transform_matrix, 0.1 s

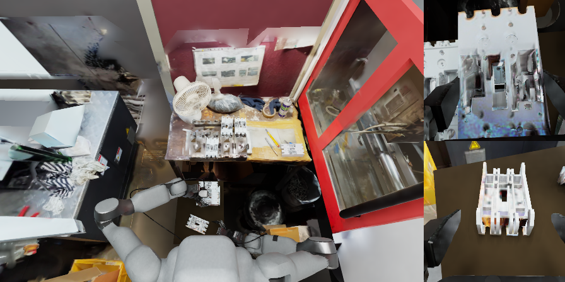R 207 22 -166, 30 82 -49, 94 -35 -1, 92. L 382 32 -115, 0 -50 -86, -100 0 0, 74. Camera 65 -26 1229, 49 3 -87, 1 -100 -2
right matrix: 0.178 0.936 0.303 0.207 0.460 -0.351 0.815 0.022 0.870 -0.005 -0.494 -0.166; gripper: 0.092
left matrix: 0.000 -1.000 -0.001 0.382 -0.864 0.000 -0.504 0.032 0.504 0.001 -0.864 -0.115; gripper: 0.074

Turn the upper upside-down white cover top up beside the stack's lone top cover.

right matrix: 0.182 0.935 0.303 0.207 0.465 -0.353 0.812 0.021 0.867 -0.007 -0.499 -0.169; gripper: 0.093
left matrix: 0.002 -1.000 0.001 0.383 -0.866 -0.002 -0.501 0.034 0.501 0.001 -0.866 -0.126; gripper: 0.034
